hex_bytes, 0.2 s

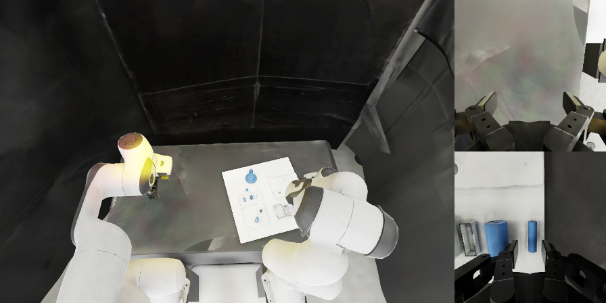R 368 1169 406, 0 100 -1, 98 1 21, 32. L -297 911 400, -2 100 1, 3 1 -100, 85. Camera 1222, -2 85 52, 100 2 0

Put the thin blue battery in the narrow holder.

7FF8067F28047F98009DC800800800800800800005
